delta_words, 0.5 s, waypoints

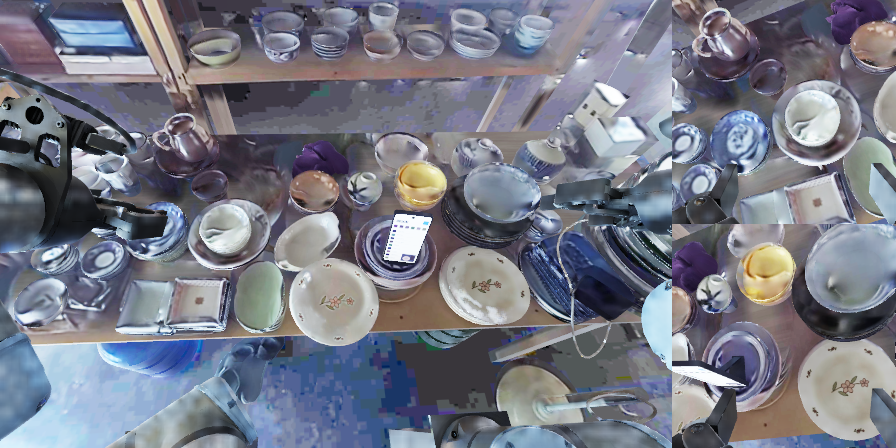R 360 389 273, -21 85 47, 95 29 -9, 87. L -273 368 254, 1 81 59, 95 17 -25, 87. Camera 751, 2 85 53, 100 -3 0

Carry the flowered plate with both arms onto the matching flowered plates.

R right 42 down 76 near 61 cw 13 tipleft 23 close 36 L right 157 down 56 near 43 tipaway 9 cw 25 tipleft 13
